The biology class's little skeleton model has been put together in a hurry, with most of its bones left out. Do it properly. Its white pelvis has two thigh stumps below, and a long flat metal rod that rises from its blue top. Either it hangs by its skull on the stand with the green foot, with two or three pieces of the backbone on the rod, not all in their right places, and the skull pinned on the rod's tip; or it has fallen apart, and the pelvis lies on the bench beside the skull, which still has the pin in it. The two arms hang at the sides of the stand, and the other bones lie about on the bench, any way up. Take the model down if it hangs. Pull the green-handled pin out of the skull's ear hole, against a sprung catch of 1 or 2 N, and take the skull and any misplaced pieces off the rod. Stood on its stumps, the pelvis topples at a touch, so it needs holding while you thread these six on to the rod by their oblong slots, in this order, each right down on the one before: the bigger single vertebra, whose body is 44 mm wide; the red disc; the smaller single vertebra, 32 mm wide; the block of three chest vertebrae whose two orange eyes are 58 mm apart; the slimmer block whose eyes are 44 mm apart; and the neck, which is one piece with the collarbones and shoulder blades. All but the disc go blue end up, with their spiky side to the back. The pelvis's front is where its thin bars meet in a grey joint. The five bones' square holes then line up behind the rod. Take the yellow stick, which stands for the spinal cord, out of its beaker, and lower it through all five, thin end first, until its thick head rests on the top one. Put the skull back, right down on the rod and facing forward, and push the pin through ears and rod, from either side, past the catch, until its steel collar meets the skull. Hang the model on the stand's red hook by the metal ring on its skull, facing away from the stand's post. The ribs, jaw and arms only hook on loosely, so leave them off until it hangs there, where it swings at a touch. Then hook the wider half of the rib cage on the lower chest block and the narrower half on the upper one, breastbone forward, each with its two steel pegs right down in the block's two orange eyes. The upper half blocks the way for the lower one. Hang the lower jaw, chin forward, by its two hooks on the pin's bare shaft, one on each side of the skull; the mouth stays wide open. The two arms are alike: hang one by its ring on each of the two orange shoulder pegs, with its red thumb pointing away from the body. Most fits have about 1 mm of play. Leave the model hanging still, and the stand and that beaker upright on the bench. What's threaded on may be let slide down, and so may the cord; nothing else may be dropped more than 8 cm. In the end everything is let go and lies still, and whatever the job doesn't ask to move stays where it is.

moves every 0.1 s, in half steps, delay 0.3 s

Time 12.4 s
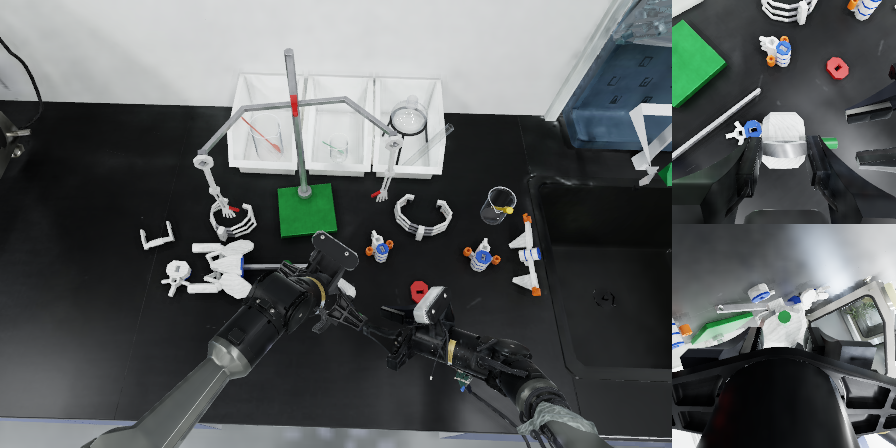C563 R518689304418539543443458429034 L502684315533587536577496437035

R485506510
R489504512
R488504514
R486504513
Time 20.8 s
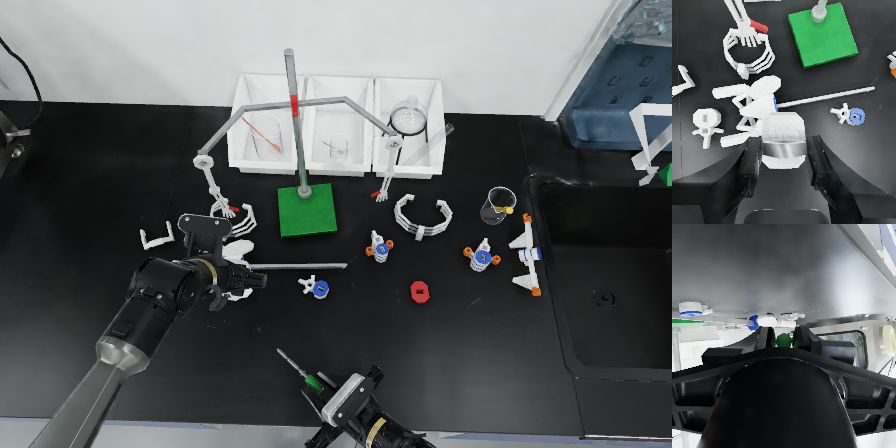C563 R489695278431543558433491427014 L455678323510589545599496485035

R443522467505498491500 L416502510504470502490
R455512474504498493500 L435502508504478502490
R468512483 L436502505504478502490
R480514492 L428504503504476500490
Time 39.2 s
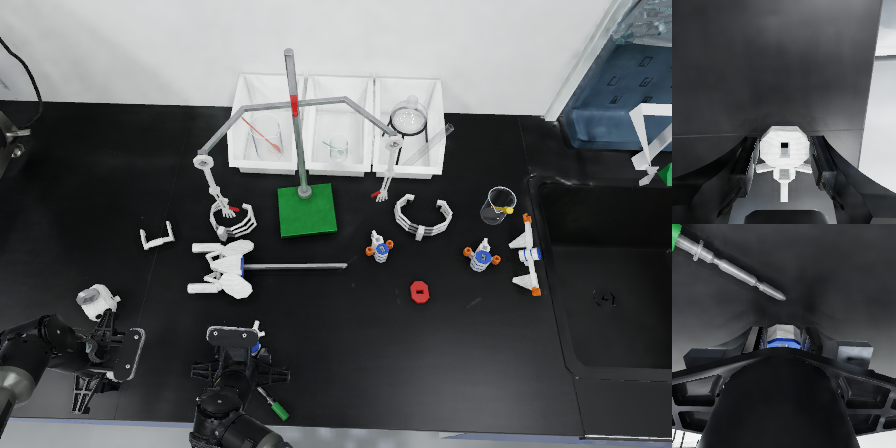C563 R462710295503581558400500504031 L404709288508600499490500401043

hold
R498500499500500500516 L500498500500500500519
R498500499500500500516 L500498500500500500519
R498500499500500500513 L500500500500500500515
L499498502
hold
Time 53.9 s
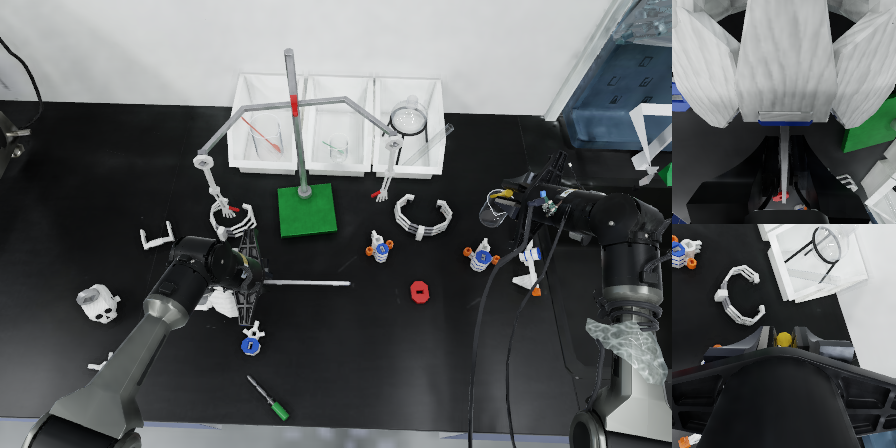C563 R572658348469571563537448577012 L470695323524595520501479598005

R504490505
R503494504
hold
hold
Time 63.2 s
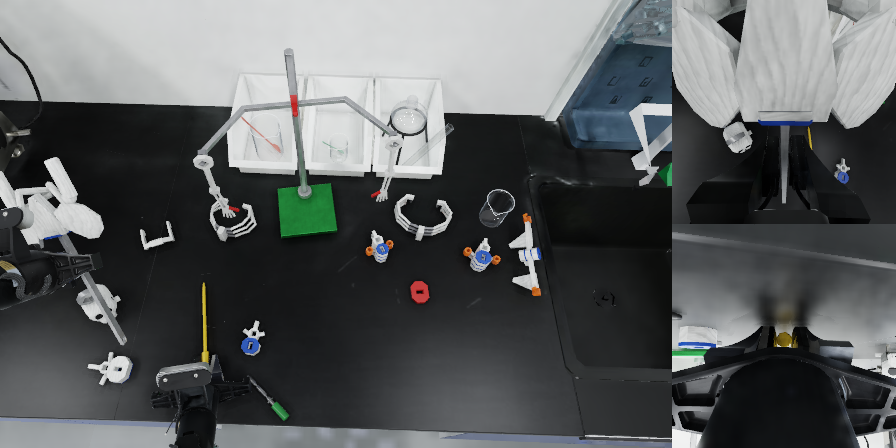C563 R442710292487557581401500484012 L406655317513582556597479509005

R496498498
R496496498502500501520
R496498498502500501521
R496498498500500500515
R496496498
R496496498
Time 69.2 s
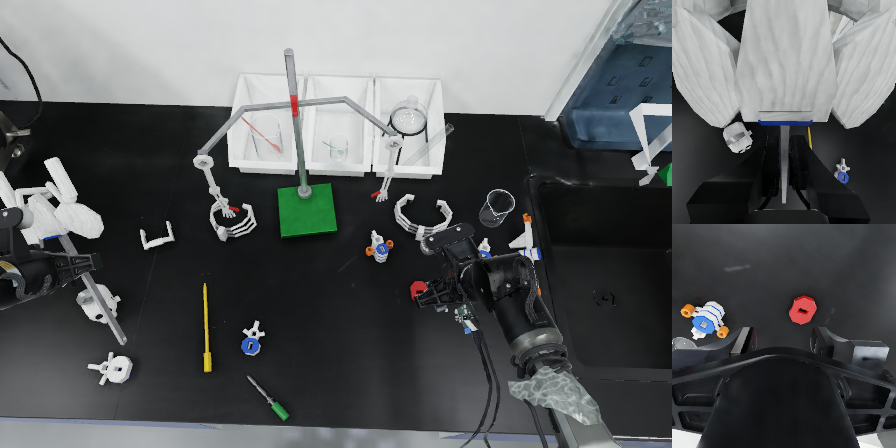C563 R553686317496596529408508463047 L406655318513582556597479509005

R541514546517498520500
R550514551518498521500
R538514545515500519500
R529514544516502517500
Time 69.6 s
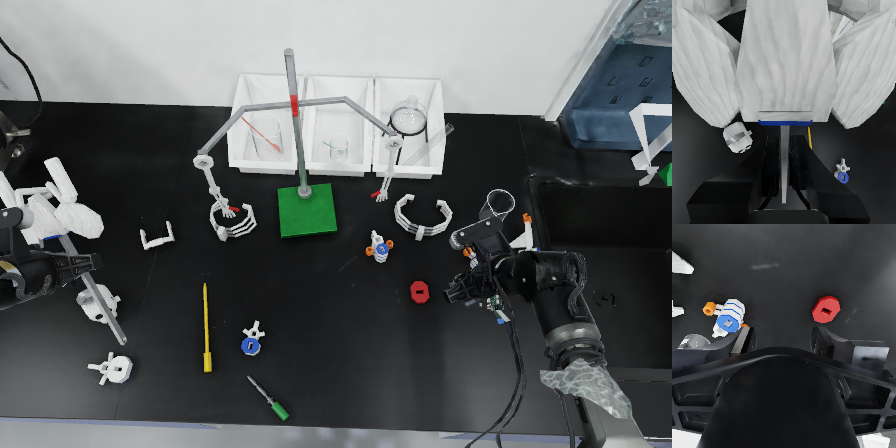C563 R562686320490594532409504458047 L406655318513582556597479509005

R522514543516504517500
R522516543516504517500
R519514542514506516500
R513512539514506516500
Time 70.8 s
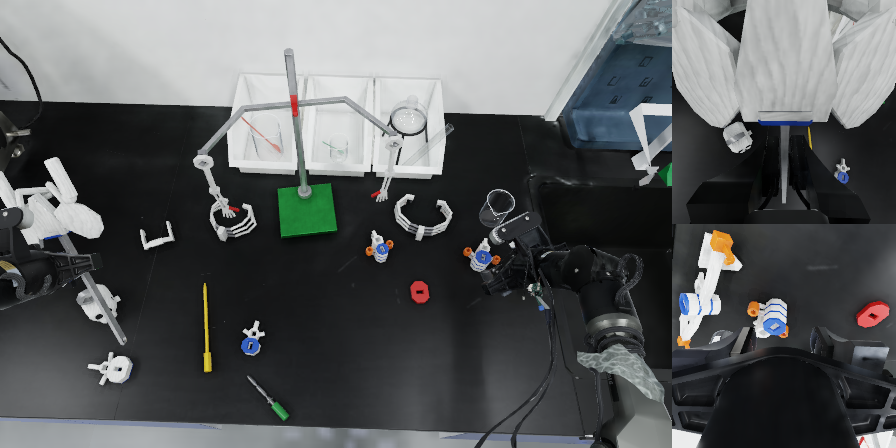C563 R577690327483591539412504453047 L406655318513582556597479509005

R491508525508510515500
R490506524508510515500
R490506524508510515500
R490506524508510515500
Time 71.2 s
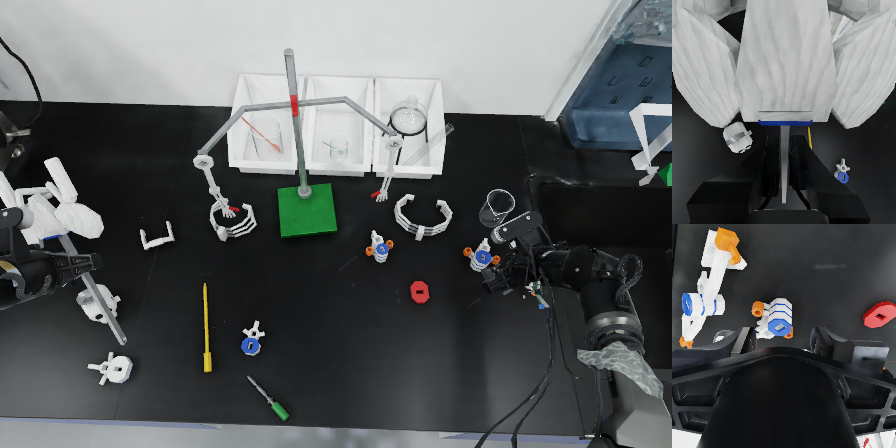C563 R578691329483590540412504453047 L406655318513582556597479509005

R492504520507508513500
R493500514506506510500
R494498508503504506500
R496498503
hold
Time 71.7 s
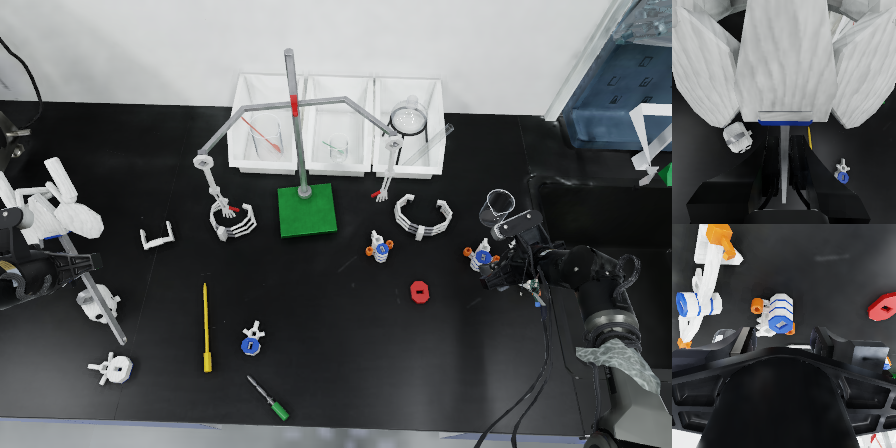C563 R578692331480588543410501456047 L406655318513582556597479509005

hold
hold
R495518506
R490532515
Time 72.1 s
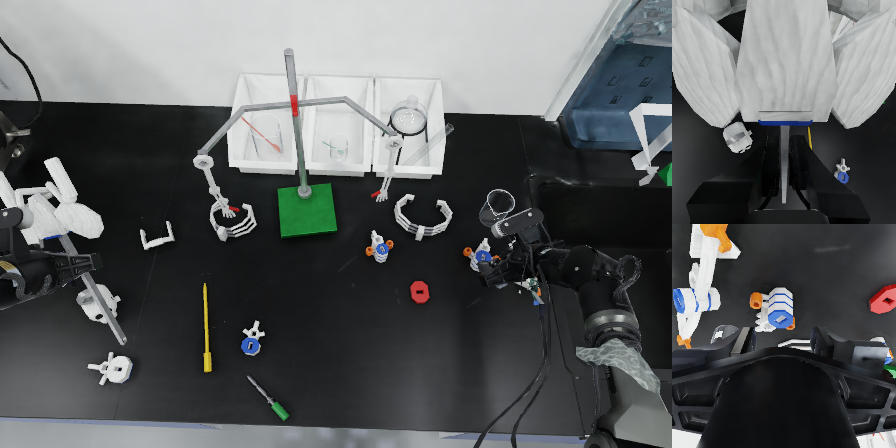C563 R577692332479587545410500457047 L406655318513582556597479509005

R486538518498498499500
R485530515
R485520515
R489510517
R491506518
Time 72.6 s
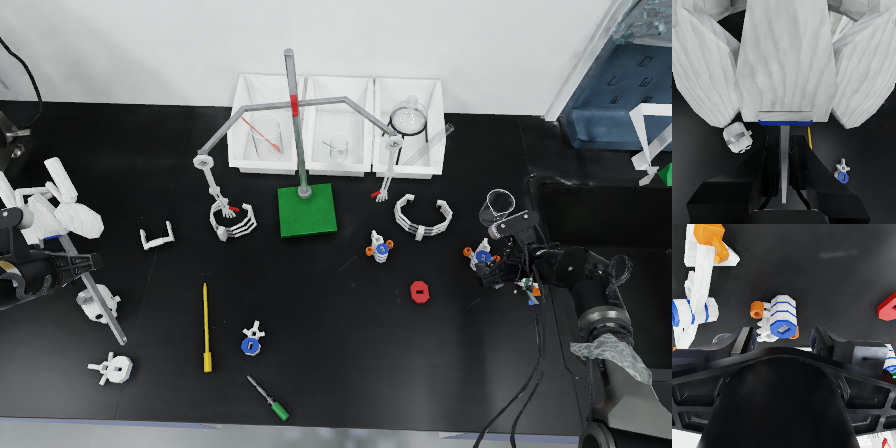C563 R577697333479588543409500458047 L406655318513582556597479509005

R490506515
R491504513
R491504513
R490504515
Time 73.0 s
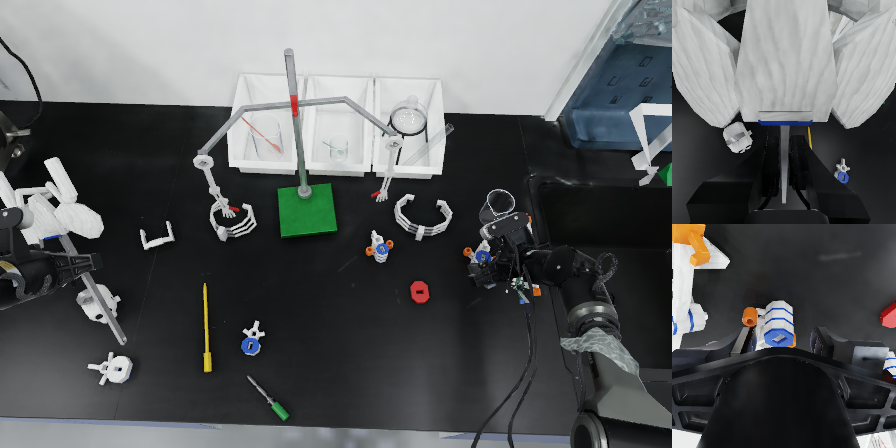C563 R576701335479588543410499457047 L406655318513582556597479509005

R491498513
R493494510
R495490506503498499460
R495488506503498499460
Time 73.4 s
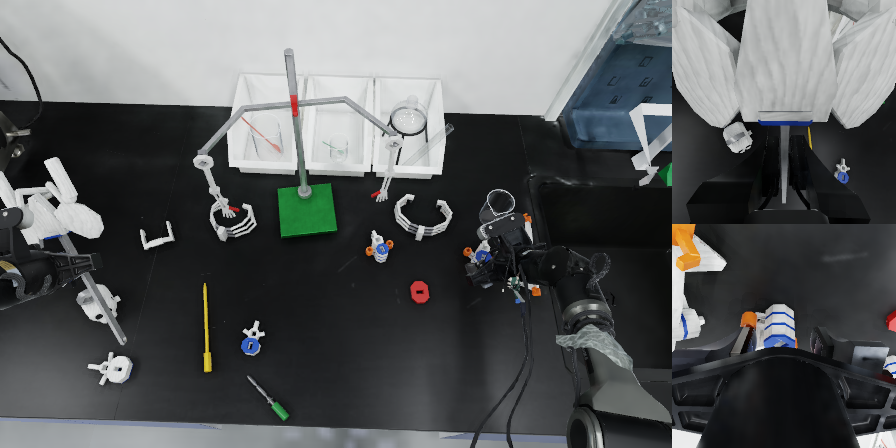C563 R575704336479588543409499457047 L406655318513582556597479509005

R495488506503498499467
R493488505503498499471
R494490503503498499471
R496492503503498499471
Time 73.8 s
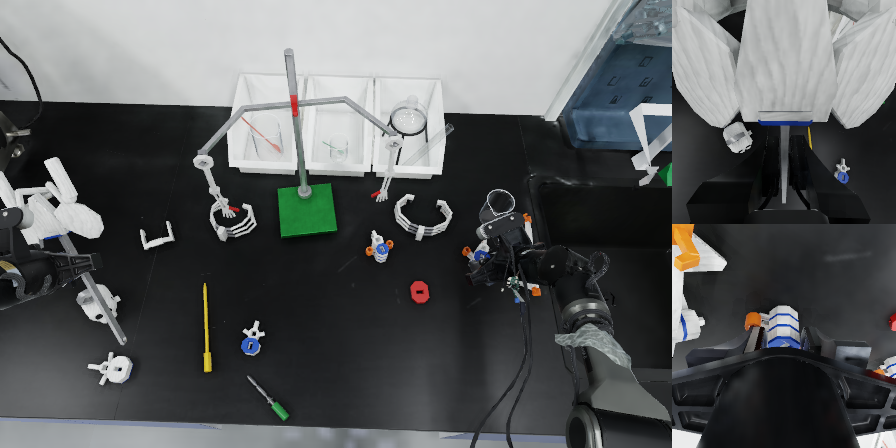C563 R575704337479588543409499458029 L406655318513582556597479509005

R499494502
R500494500
R500494500
R502494501
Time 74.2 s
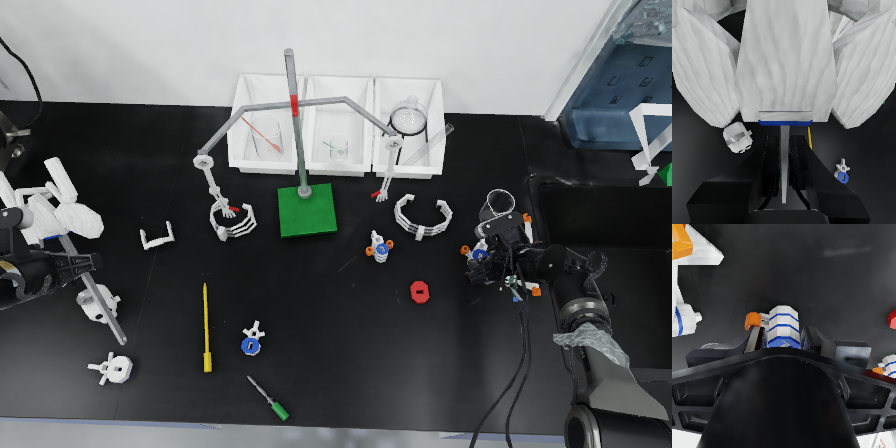C563 R574704337479588543410500457029 L406655318513582556597479509005

R502494501
R502496501
hold
hold
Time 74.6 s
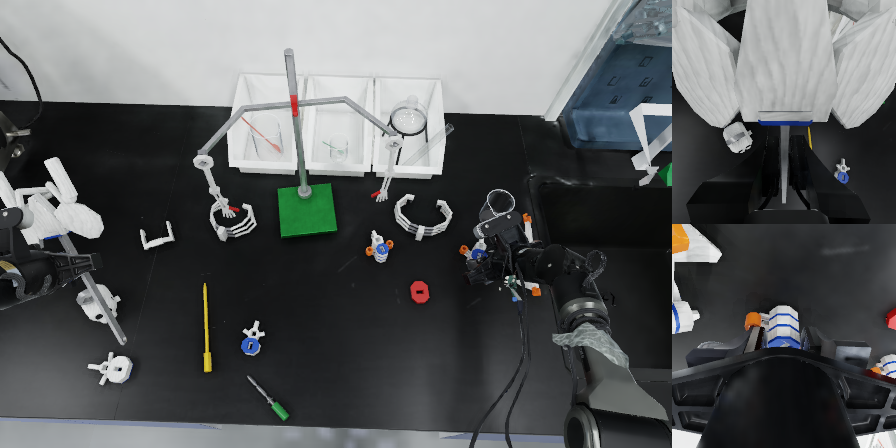C563 R574704337479588543410500456029 L406655318513582556597479509005

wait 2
R501480498
R501458498
R472452492497502501490
R447456485494502499490
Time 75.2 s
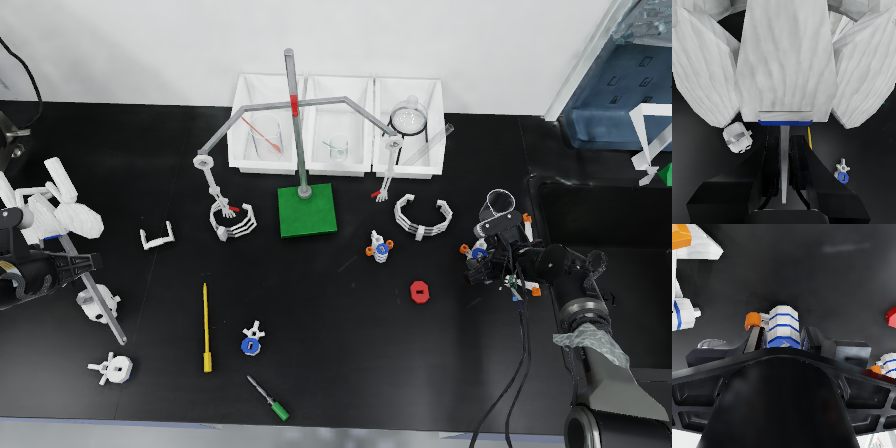C563 R574703337479587544410500456029 L406655318513582556597479509005

R425474479491502500490
R413488477489502499490
R432498478489502499490
R437506474490504497490
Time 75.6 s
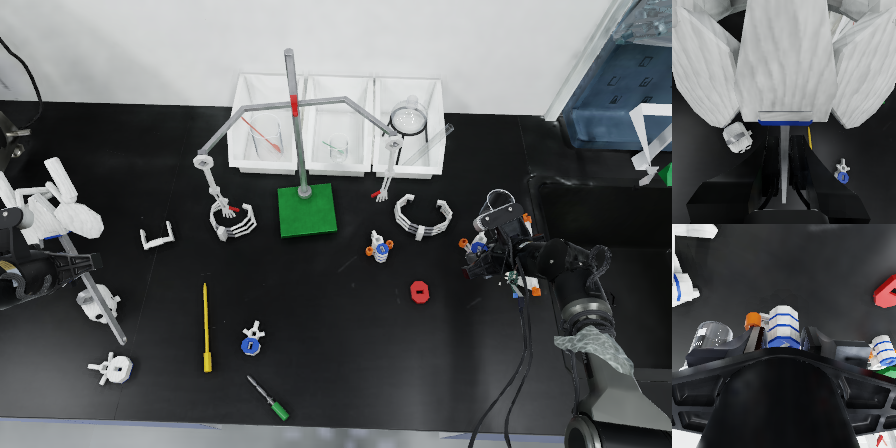C563 R570695337479587544410500457029 L406655318513582556597479509005

R434510470488504496490
R444510473490506497490
R440508473493504496490
R434510467493504496490
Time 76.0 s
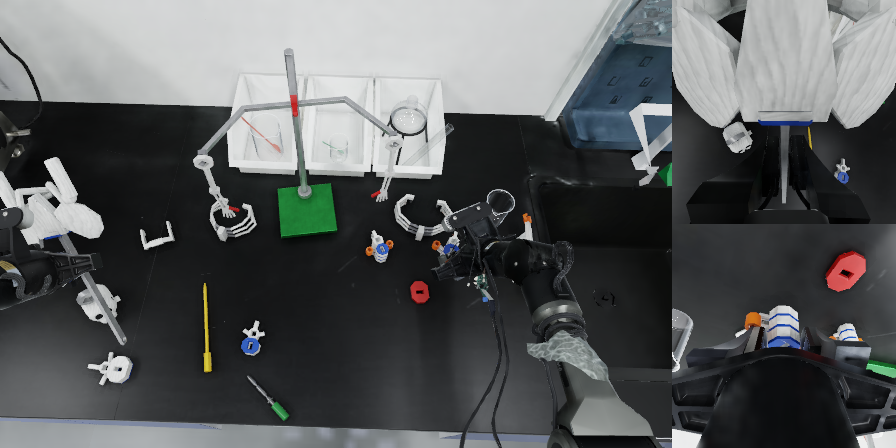C563 R556693334479588542410499457029 L406655318513582556597479509005

R445510471494504495490
R443510470497504494490
R437510469497504494490
R447510472498504495490
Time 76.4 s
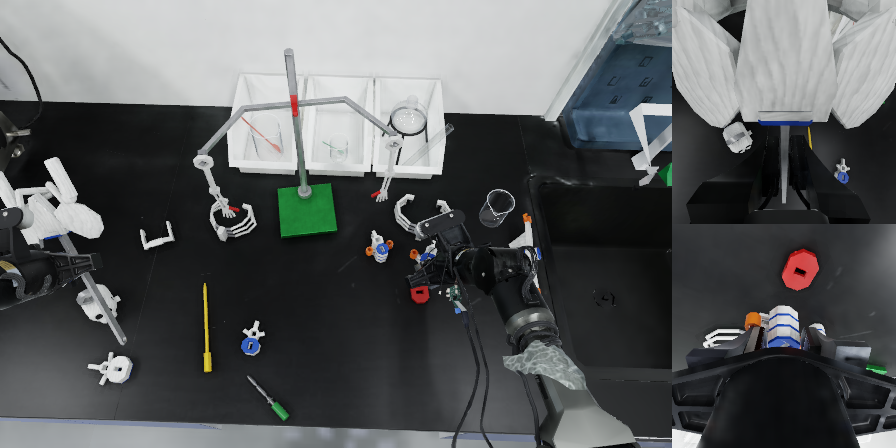C563 R544692329480590539409498458029 L406655318513582556597479509005

R445510471498506495490
R441508467501504494490
R450510471501504494490
R447510468501504494490
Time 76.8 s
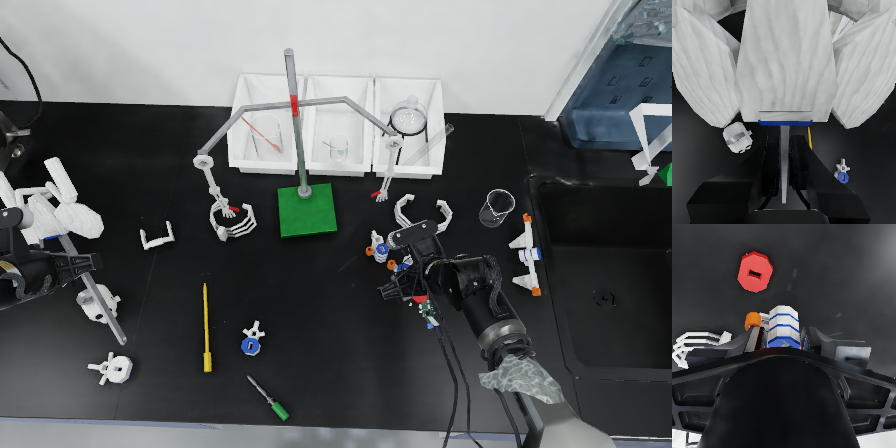C563 R533692324481591537409498459029 L406655318513582556597479509005

R444510464501504494490
R451510465503504495490
R450510462505502494490
R446510460505502494490
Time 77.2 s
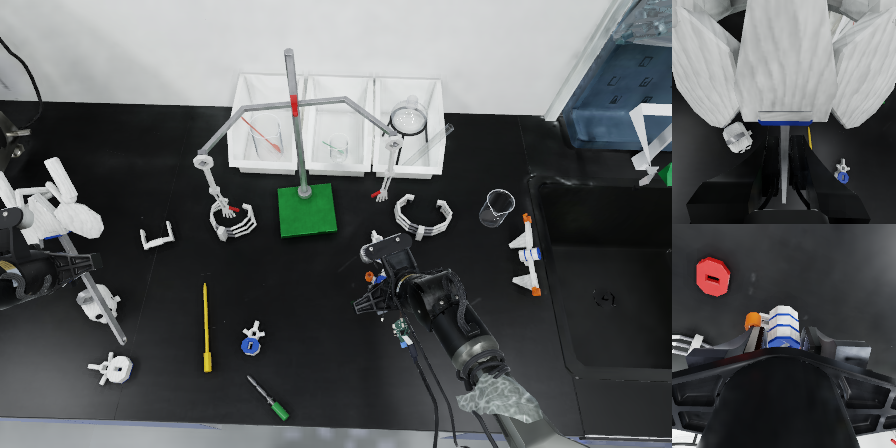C563 R522692318483591537408499461029 L406655318513582556597479509005

R452510466505502494490
R453512461505500496490
R450512458506500497490
R455512461507500495490
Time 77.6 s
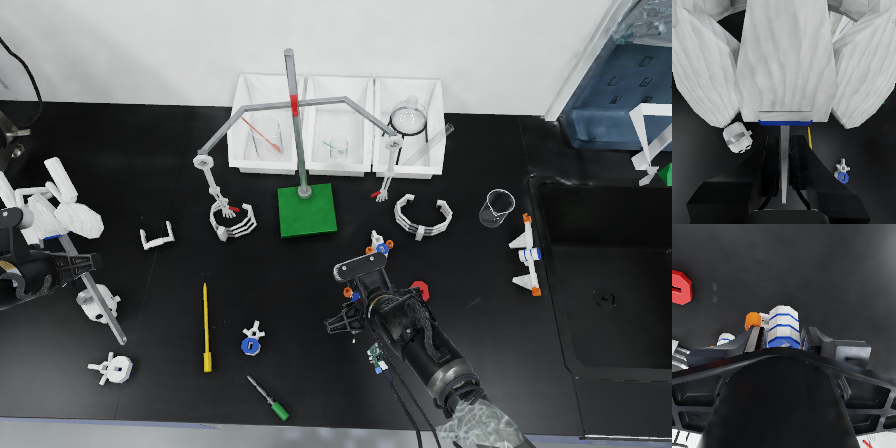C563 R512692310483591539407499462029 L406655318513582556597479509005

R453512457507500495490
R452514454508498497490
R458514460508498497490
R458516455508498497490
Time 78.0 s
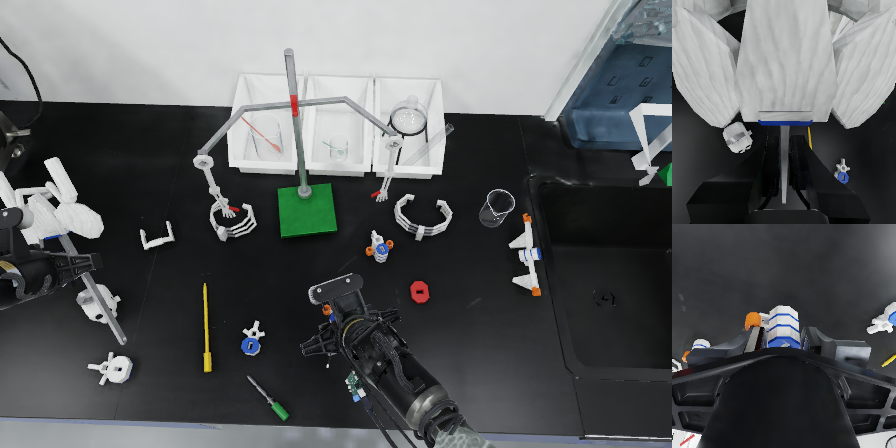C563 R502692301483590540407499463029 L406655318513582556597479509005

R458518455508498497490
R462520457508496497490
R469528468508496497490
R482532479509496496490
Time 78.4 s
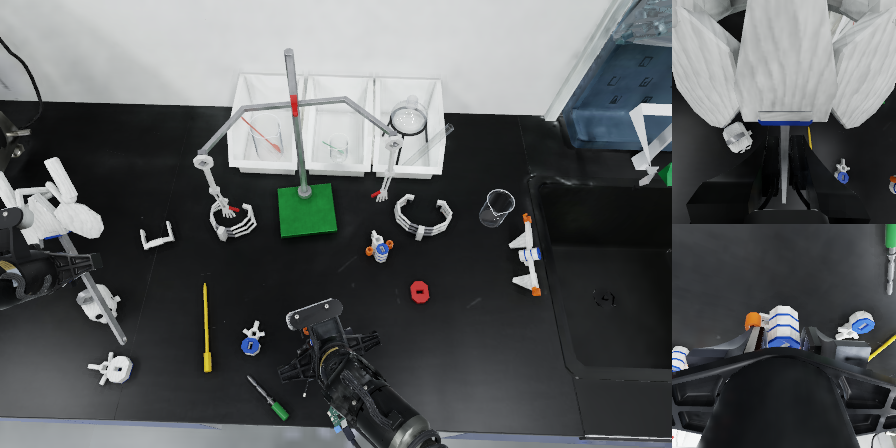C563 R494692292481589542407498463029 L406655318513582556597479509005

R489534487507496495490
R496528495505496494490
R500528504505496494490
R503532508506496492490
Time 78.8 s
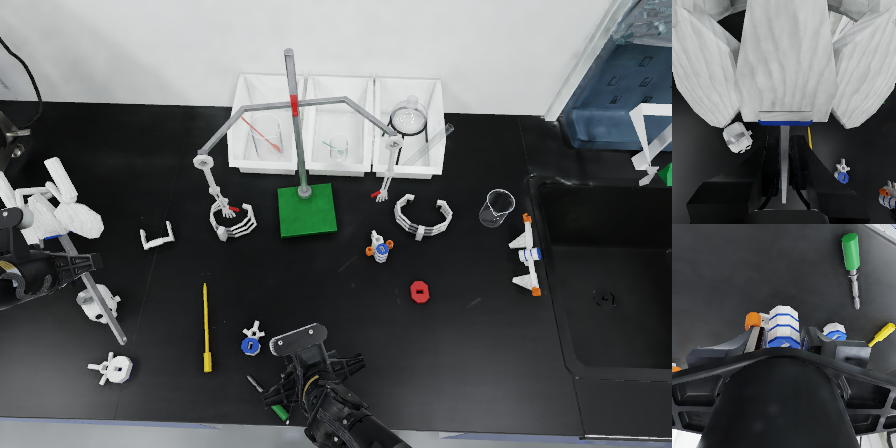C563 R488695285479588543407496462029 L406655318513582556597479509005

R504536509505496491490
R504540509505496491490
R505542507503496490490
R507542508503496490490
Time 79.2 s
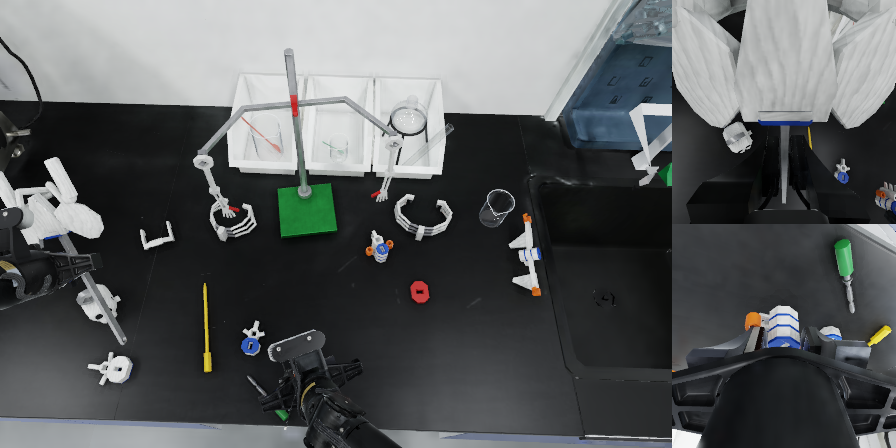C563 R487696284478587544407495462029 L406655318513582556597479509005

R507540508504496488490
R507534508504496488490
R505530507503496490490
R505526507503494490490
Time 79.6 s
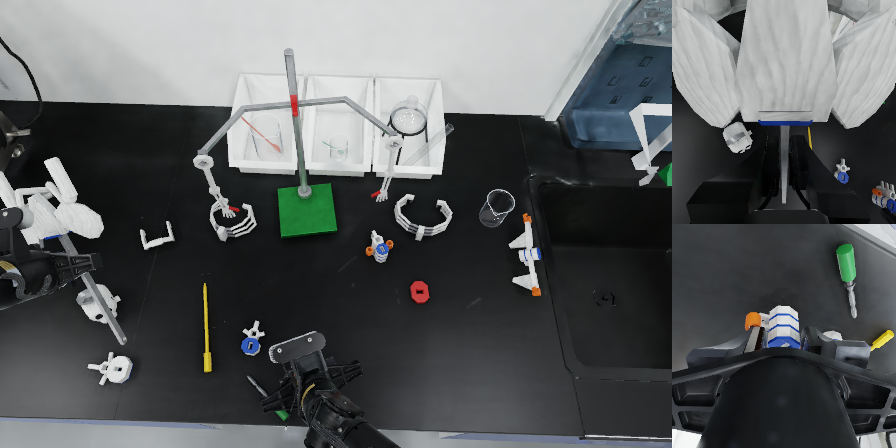C563 R487699284478587544407495463029 L406655318513582556597479509005

R505526507503494490490
R506526505503496490490
R508526506503496490490
R506520505502496492490
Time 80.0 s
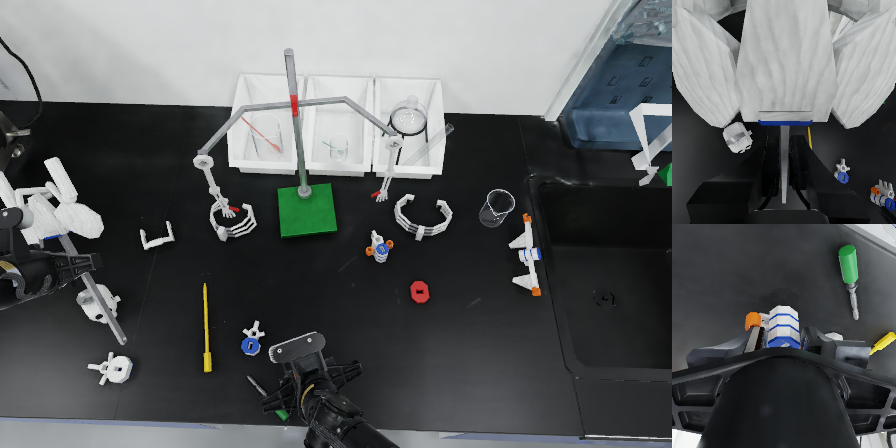C563 R487699284478587545407495463029 L406655318513582556597479509005

R504512505503498495490
R502504501
hold
hold
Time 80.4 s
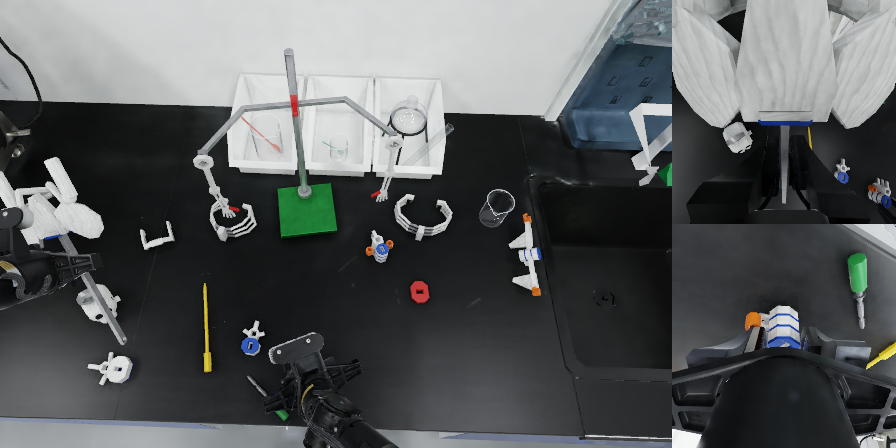C563 R488702285480587545408499461029 L406655318513582556597479509005

hold
hold
R500500500500500500523
R500500500500500500523
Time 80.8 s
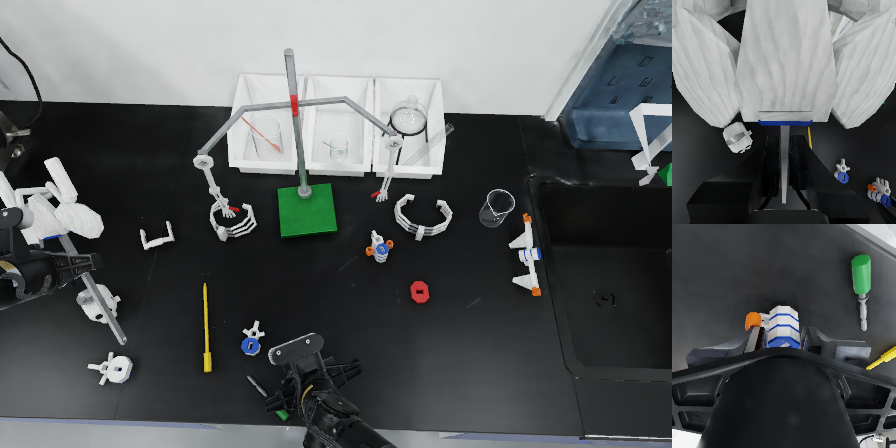C563 R488703285481587546408500461029 L406655318513582556597479509005

R500500500500500500518
hold
hold
hold
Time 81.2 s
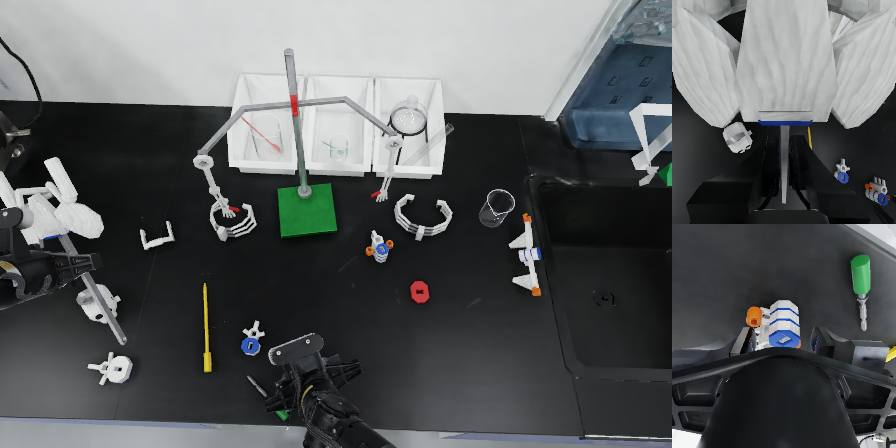C563 R488703285481587546408500461049 L406655318513582556597479509005

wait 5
R507474488
R511450474
R539442487500504496500
R562450503503510490500
R558470510501510489500
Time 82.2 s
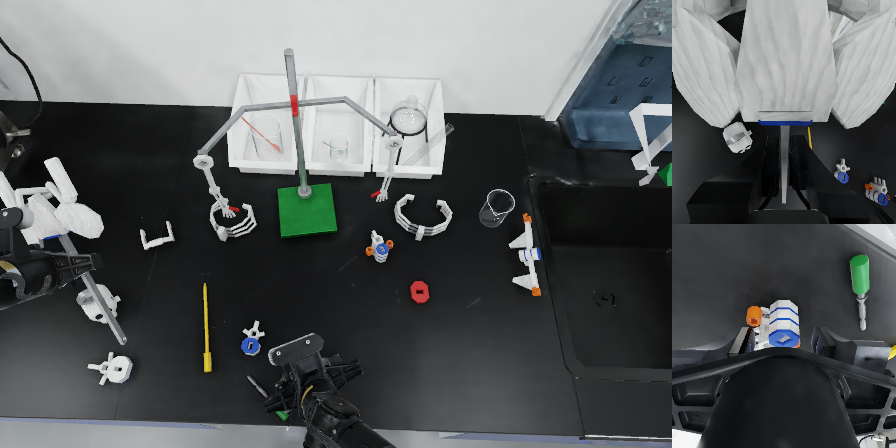C563 R488701284480587546408500461050 L406655318513582556597479509005

R567490524502512488500
R573498536503512486500
R584502546503514481500
R565502534503510486500
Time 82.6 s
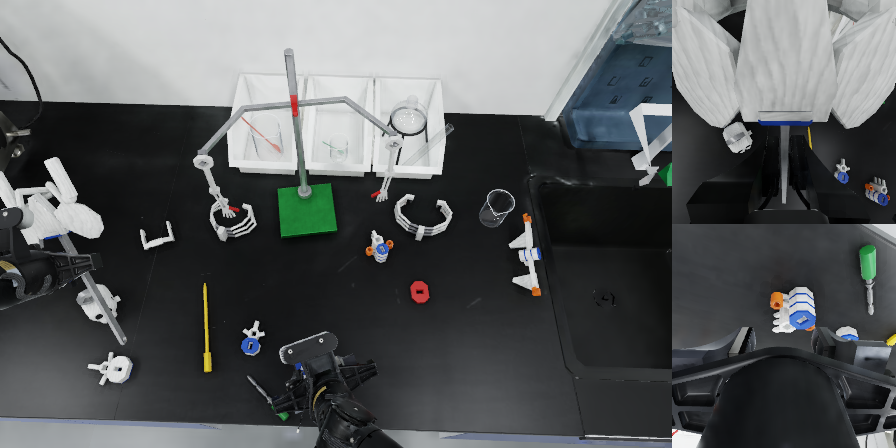C563 R494693284484586548406502465050 L406655318513582556597479509005

R566502533501510485500
R573504534502510483500
R586506543503512481500
R567506531502510483500
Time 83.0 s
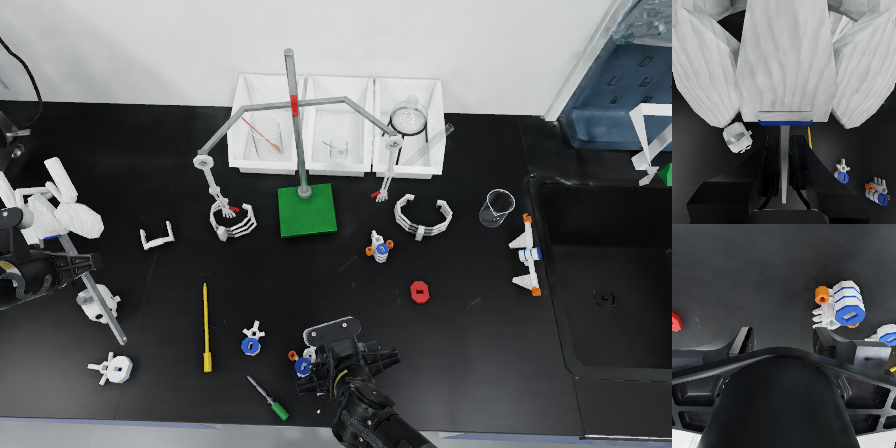C563 R505694290493586550405508471050 L406655318513582556597479509005

R568506529500510482500
R577510529499510481500
R591512537500514479500
R572512527499510481500
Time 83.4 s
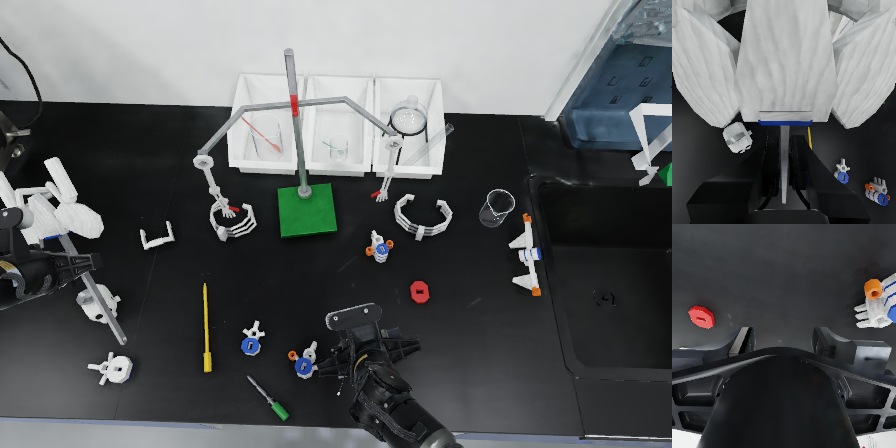C563 R514694296501585552404515477050 L406655318513582556597479509005

R574514523497510480505
R580516524498512478505
R593516529496514478500
R601516528497514476500
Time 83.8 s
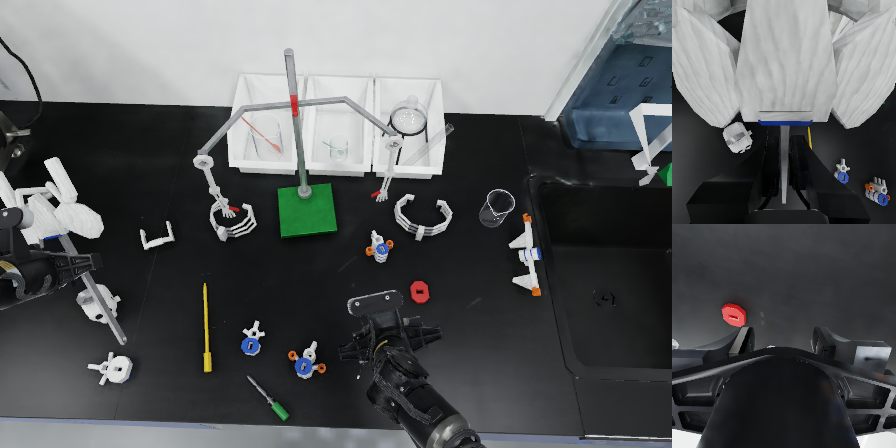C563 R525694302509584553404521483051 L406655318513582556597479509005

R601514526496514478500
R594512523496512478500
R597512522494514477500
R600510521494514477500
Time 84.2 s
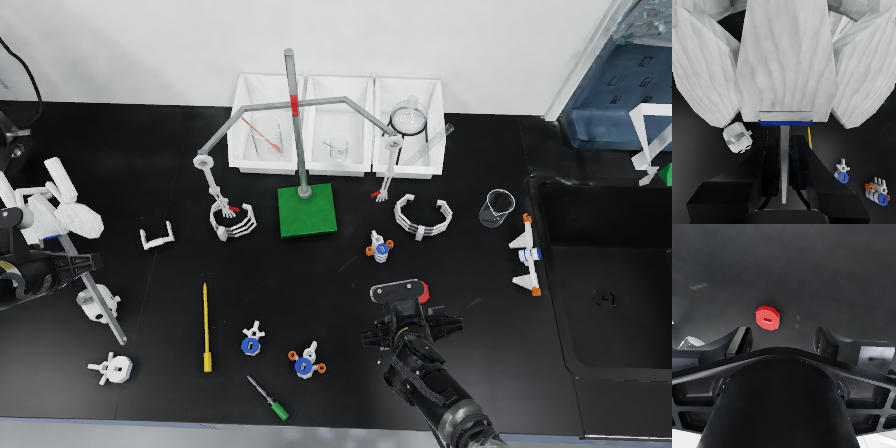C563 R537695307518583553404528489054 L406655318513582556597479509005

R592506519494512477500
R593500522496512478500
R593496524496514478500
R588494522497512480500
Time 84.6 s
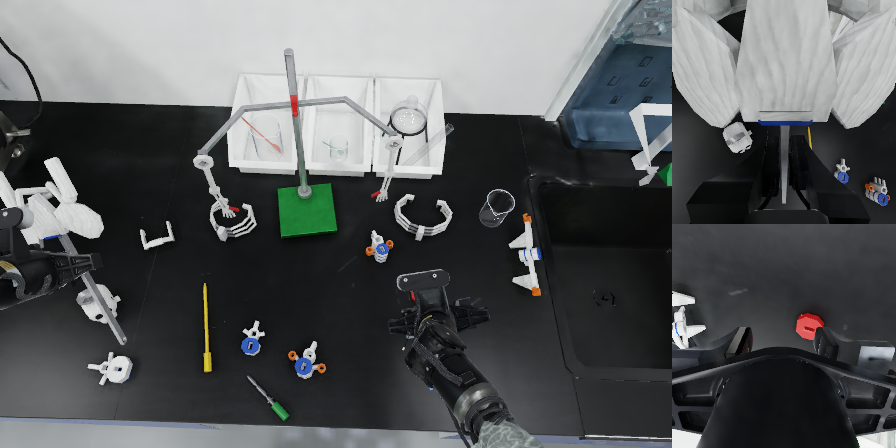C563 R550696311528582551406535495054 L406655318513582556597479509005

R590490522497512480500
R592488526496512478500
R588486526495512479500
R589482529495512479500
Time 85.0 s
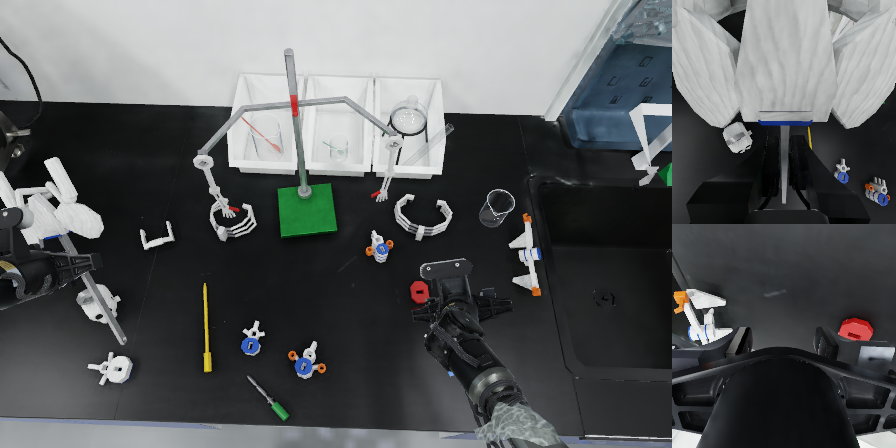C563 R562696315536579549409541500054 L406655318513582556597479509005

R590478531497512480500
R589476533497512480500
R579478535499510481500
R569480532498508483500
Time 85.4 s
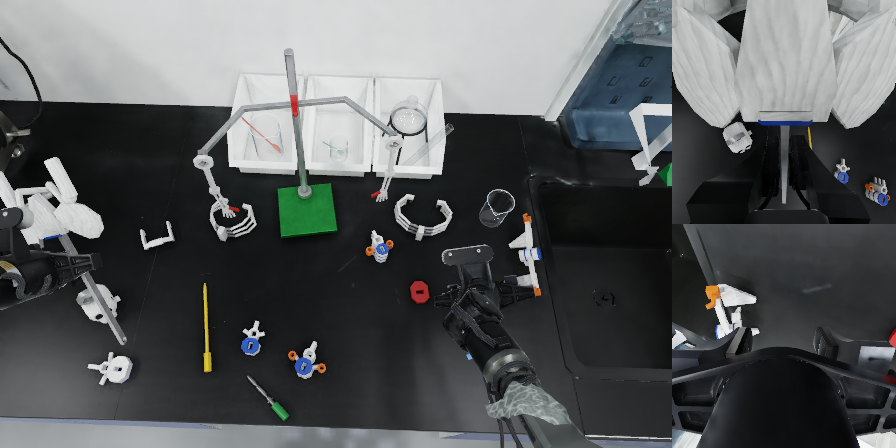C563 R573695321543577547412547504054 L406655318513582556597479509005

R558480528499506486500
R551480523498506487500
R545480517499506488500
R534482509498506490500
